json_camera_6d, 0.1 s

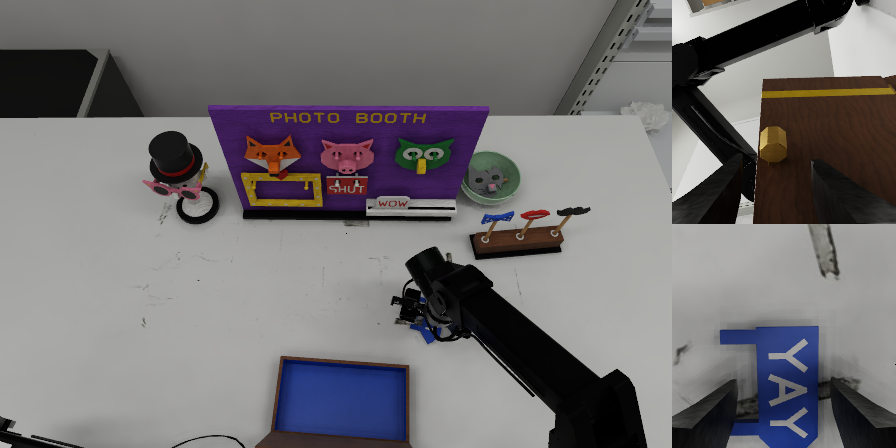R 191 185 920, 7 31 95, 95 25 -15, 56. L -36 356 667, 98 -21 3, 3 26 96, 38. Camera 908, -1 -49 -87
{"right": {"position": [0.191, 0.185, 0.920], "rotation": [0.289, -0.917, 0.274, 0.955, 0.254, -0.155], "gripper": 0.056}, "left": {"position": [-0.036, 0.356, 0.667], "rotation": [0.211, 0.941, -0.263, 0.032, 0.262, 0.965], "gripper": 0.038}}

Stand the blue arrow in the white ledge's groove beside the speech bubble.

{"right": {"position": [0.193, 0.187, 0.923], "rotation": [0.284, -0.920, 0.270, 0.955, 0.247, -0.165], "gripper": 0.052}, "left": {"position": [-0.036, 0.356, 0.667], "rotation": [0.211, 0.941, -0.263, 0.032, 0.262, 0.964], "gripper": 0.038}}
